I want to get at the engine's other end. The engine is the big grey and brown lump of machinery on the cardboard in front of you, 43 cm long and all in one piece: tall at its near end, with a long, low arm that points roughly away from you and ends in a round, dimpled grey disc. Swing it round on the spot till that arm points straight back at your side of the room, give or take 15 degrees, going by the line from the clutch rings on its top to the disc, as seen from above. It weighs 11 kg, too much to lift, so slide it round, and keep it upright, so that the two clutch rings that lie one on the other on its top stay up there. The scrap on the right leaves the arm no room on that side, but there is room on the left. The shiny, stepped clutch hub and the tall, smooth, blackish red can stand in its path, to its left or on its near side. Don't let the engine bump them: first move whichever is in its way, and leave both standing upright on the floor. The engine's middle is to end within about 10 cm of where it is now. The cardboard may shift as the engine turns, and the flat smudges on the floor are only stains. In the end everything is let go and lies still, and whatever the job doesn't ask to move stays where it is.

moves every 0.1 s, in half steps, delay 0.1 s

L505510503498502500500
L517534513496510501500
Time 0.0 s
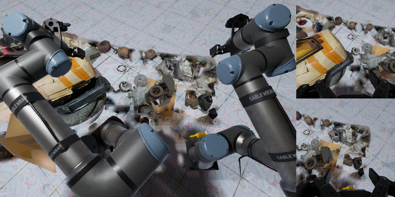C559 R581636391498589546600500504087 L406634390501587549600499500088

L538574527493524504500
L569624539487538507500
L603674545484554509500
L642718539480566512500
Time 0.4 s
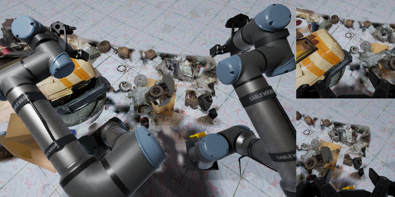C559 R581636391498589546600500504087 L410641392504588547600500492088

L622682527484554509500
L651706508482562514500
L674726481481568516500
L644684477484556513500
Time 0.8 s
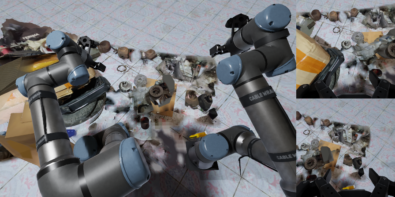C559 R581636391498589546600500504087 L426665396510592538595503468088

L665706448485564517500
L675716418484568520500
L640672425489556515500
L643680398487560517500
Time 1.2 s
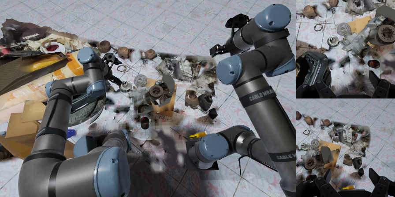C559 R581636391498589546600500504087 L445690392513595529583506444088

L632674378489560518500
L623668363489560518500
L605650365491556518500
L577614387493544514500
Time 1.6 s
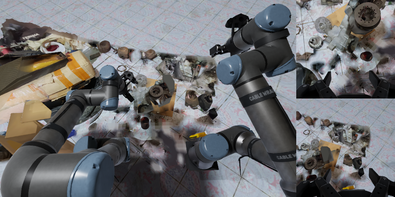C559 R581636391498589546600500504087 L460708381512597522568508427088

L549576421496530509500
L527544452497518507500
L513524475498510502500
L505512487
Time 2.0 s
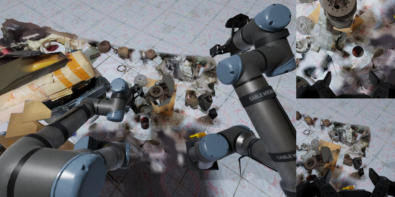C559 R581636391498589546600500504087 L469722368510598517554509416088

L503506493
L501502496
hold
hold
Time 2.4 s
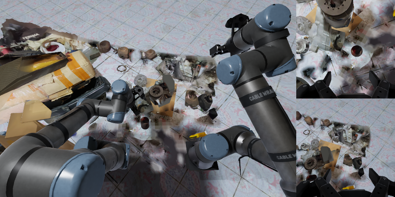C559 R581636391498589546600500504087 L470723367510598517552509415088

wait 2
L503504504
L508518509498506502500
L517540515497516505500
L527566523494526509500
L538592527492536512500
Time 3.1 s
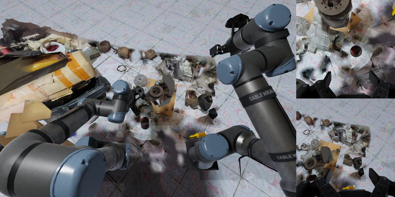C559 R581636391498589546600500504087 L470724367510598516551508414088

L546620527489544515500
L553646520489550515500
L555664511487554515500
L555676497487556515500
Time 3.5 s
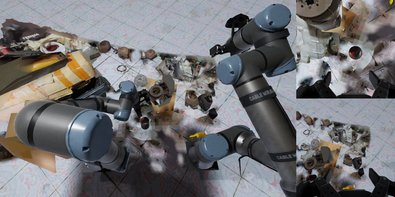C559 R581636391498589546600500504087 L476738370507599510534507406088

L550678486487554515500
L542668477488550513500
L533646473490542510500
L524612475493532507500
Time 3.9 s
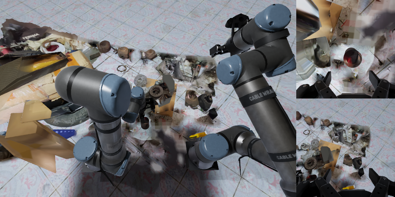C559 R581636391498589546600500504087 L482759369503600503512502401088

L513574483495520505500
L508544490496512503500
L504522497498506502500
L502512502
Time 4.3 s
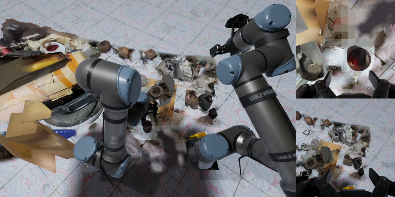C559 R581636391498589546600500504087 L484769366501600500502500400088

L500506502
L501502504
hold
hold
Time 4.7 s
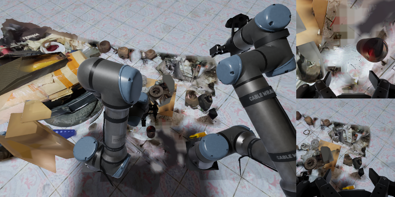C559 R581636391498589546600500504087 L484770366500600500500500400088

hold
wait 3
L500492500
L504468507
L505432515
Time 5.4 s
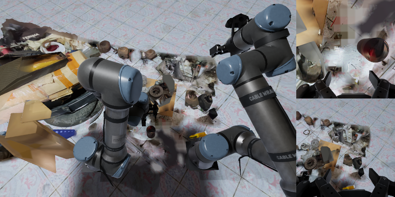C559 R581636391498589546600500504087 L484770366500600500500500400088

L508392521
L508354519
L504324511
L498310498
